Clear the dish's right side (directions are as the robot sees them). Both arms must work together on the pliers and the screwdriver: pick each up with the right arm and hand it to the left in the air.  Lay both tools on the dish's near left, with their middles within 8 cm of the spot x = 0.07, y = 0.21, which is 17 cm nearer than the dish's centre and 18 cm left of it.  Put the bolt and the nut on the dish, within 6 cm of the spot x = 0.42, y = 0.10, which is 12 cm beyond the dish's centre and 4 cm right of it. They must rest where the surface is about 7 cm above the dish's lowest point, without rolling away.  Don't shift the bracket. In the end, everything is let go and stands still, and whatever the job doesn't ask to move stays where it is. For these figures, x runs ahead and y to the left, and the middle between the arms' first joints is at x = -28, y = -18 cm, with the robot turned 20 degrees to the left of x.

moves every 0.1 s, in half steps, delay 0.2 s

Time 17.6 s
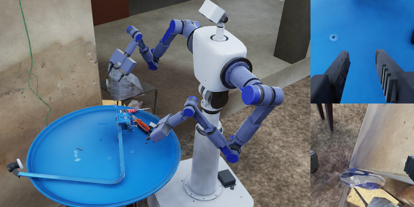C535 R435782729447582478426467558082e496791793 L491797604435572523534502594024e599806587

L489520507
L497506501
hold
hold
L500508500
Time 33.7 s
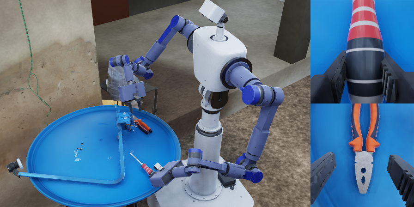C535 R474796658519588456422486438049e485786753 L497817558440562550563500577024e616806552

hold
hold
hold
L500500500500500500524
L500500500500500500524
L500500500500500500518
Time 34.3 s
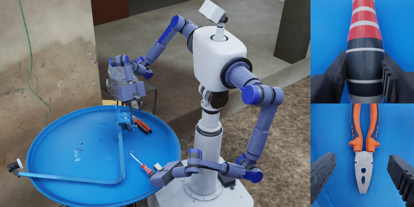C535 R474796658519588456422486438049e485786753 L497818558439562549563500577026e616806552

hold
hold
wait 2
R497514497499502497500 L503484497
R494528493499504497500 L509470493
R495546492498504499500 L513454488
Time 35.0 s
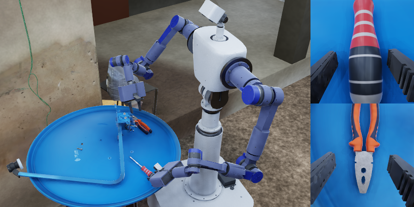C535 R474796658519588456422486439049e485786753 L497818558440562550563500577047e615806552

R495556492500504500500 L516444485
R498546495 L511454487
R500530496 L508470490
R499518497 L504486495
R498512499 L501496498
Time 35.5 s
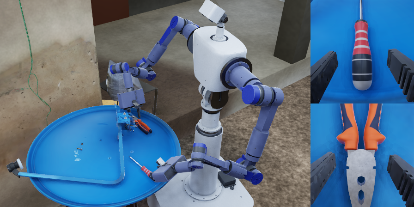C535 R472807656518587455420486441049e489790755 L501807556440562550563499577047e614805549

R500506500
hold
hold
hold
hold
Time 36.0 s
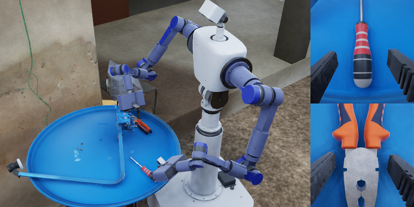C535 R472809656519587455420487441049e490790756 L501806555440562550563499577047e614805548

R500500500500500500460 L500500500500500500535
R500500500500500500460 L500500500500500500535
R500500500500500500463 L500500500500500500523
R500500500500500500476 L500498500500500500506
R500500500500500500476
R500500500500500500476
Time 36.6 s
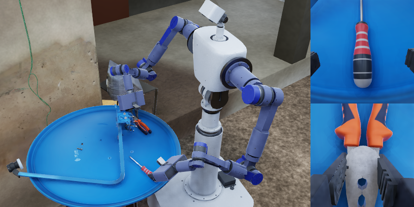C535 R472809656519587455421486441024e490790756 L501806555440562550563499577082e614805548

hold
R522484499 L507486522495508496500
R544466497 L514474544491514495500
R572448473499506497490 L522454572488522493500
R592436449498512493490 L530440592486528491500
R594436431498518489490 L529434598485530490500
R590440420499524487490 L529434598483530489500
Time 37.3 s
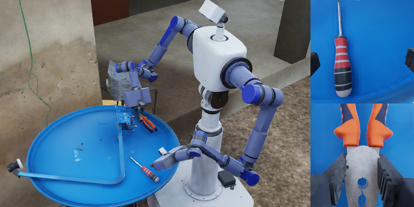C535 R483802652518587455417489445024e492791750 L505799567450568553573500569082e607803545

R583444420500522487490 L529432598482530491500
R577448424500520489490 L529432598484530492500
R555462444498514493490 L527436593484528492500
R538474461498508495490 L525440588486526493500
R518488481 L517454564489520494500e419448487
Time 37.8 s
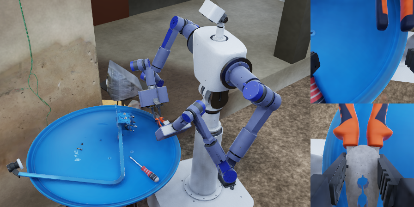C535 R505788634519585451407499463024e501790729 L514782593472581552588500547082e582795542

R506496496 L510468542493514497500e448452468
L505486515496506500500
L500496504
hold
hold
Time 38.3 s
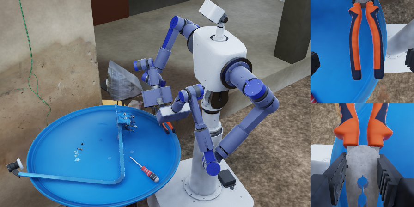C535 R509786630519585450406500465024e504789724 L517773605482585549594500535082e565786542

L502518507504496500500
L501534513510494502500
L498550523509494503500
L494562532509492503500e569540509
L496550528506494500500e548526507
L496532518
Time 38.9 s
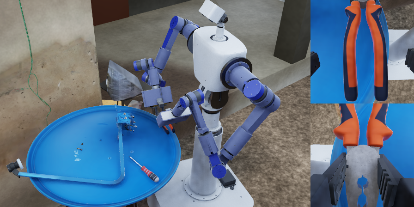C535 R509786630519585450406500465024e504789724 L516781610478581554592500538082e573791543

L497514509
L499504502
hold
hold
L500500500500502500460
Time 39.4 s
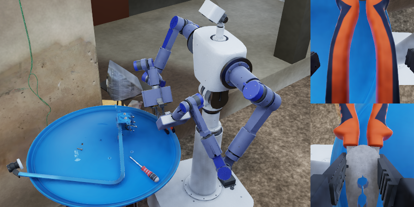C535 R509786630519585450406500465024e504789724 L516786613477581554592499540082e579795544

L500500500500502500460
L500500500500500500460
L500500500500500500460
L500500500500500500460
L500500500500500500460
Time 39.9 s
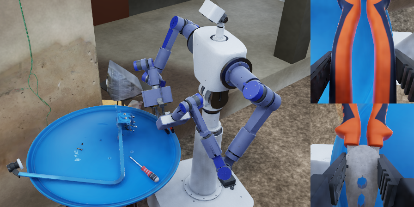C535 R509786630519585450406500465024e504789724 L515787613477581554592500540048e579795544

L502500501500500500460
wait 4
R500500500500500500540
R500500500500500500540
R500500500502498501538
R500500500502500501521
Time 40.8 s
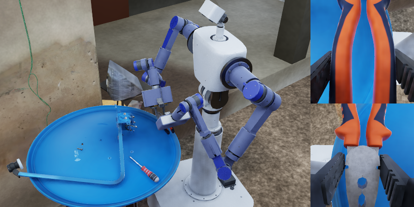C535 R509786630519584450406501466039e504789724 L515787612477581554592499540048e579795544

R500500500500500500505
hold
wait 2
R497478509
R492454521
R473450550502508501500
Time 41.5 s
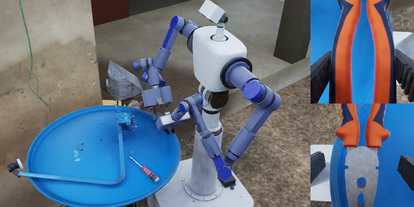C535 R508785630519585450406501465069e503788724 L515787612477581554592499540048e580795544

R456456578504516501500
R445484595509532503500e453496553 L493510474501490503490
R441506600514544503500e451500569 L487520448503482503490
R441518595512540502500 L480534411505470504490
R446522589510536502500 L474544388506460507490
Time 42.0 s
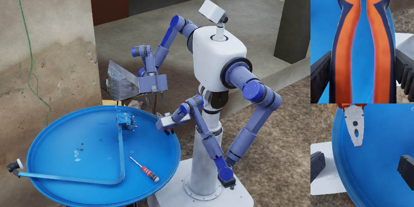C535 R499776648509587452401501483069e495786729 L515788610474580554590500544048e584796543

R460518566508526501500e467498565 L474554381508454507490
R472512545506518500500e459486559 L476558387508452507490
R485506522504508501500 L480576416508456507490
R496502505 L481590442508462507490
Re474482524 L490576475503480503490
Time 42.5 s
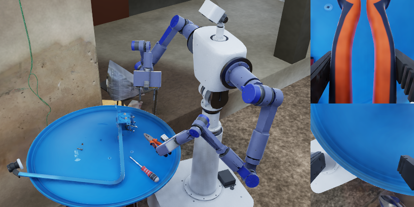C535 R488780666497591458400501508069e487786744 L507801581448574544566502575048e611801540

Re465476532 L494556498
L495534502
L497520503
Re473478526 L497512501
Re464472534 L497508501
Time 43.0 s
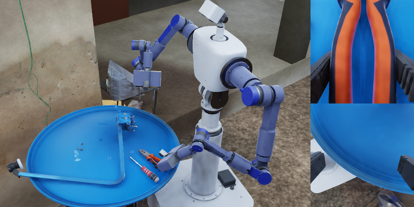C535 R488780666496591458400500508069e483783748 L505817576442572538556502582048e625803547

hold
hold
hold
hold
hold
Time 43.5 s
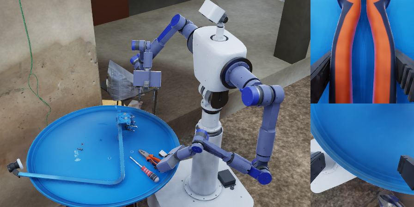C535 R488780666497591458400500508069e480781751 L505817576442572538556502583048e625803547

L500500500500500500524
L500500500500500500524
L500500500500500500519
L502502501
hold
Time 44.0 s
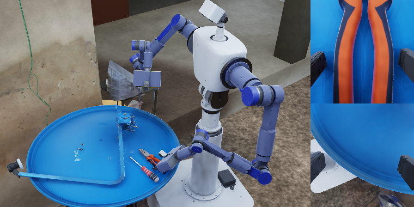C535 R488780666497591458400500508069e479780751 L504817576442572538556502583070e625803547

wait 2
L509474493
L518448487
L536422466
L554404447
L557412438
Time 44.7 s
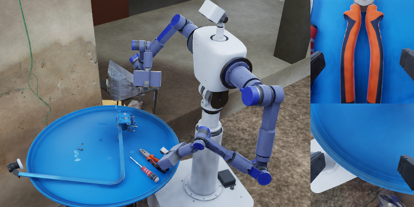C535 R488780666497591458400500508069e479780751 L507810575442571539556502583071e625802545

L558426436
L544450450
L530468466
L514486484
L504496495
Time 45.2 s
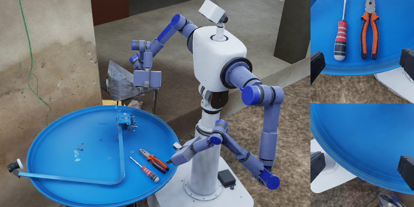C535 R488780666497591458400500508069e479780751 L521791560441571538556502583071e628797533

hold
hold
hold
hold
hold
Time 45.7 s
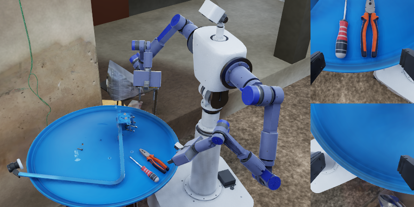C535 R488780666497591458400500508069e479780751 L522790559441571538556502583071e629797532

hold
hold
hold
hold
hold
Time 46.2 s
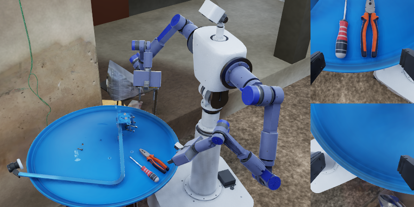C535 R488780666497591458400500508069e479780751 L522790559441571538556502583071e629797532

hold
hold
hold
hold
hold
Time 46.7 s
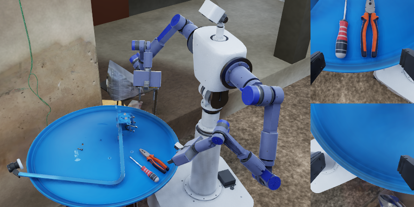C535 R488780666497591458400500508069e479780751 L522790559441571538556502583071e629797532

done
